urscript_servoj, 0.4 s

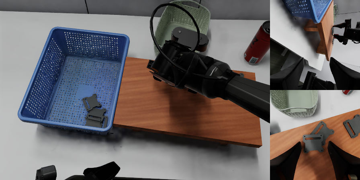R joints 45 109 -81 -31 62 82, 342 -89 141, 42 -23 -88, -39 -92 5, 62. L joints -110 77 -9 -88 -59 -59, 93 68 146, 66 -60 -45, 34 -30 89, 58. Camera -2 11 691, 48 2 -88, 5 -100 0
servoj([0.7842, 1.9030, -1.4143, -0.5487, 1.0770, 1.4361]) # right
rq_move(98) # right
servoj([-1.9225, 1.3380, -0.1654, -1.5396, -1.0246, -1.0227]) # left
rq_move(107) # left

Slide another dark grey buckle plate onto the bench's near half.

servoj([0.8038, 1.8683, -1.4125, -0.5255, 1.0953, 1.4375]) # right
rq_move(96) # right
rq_move(106) # left
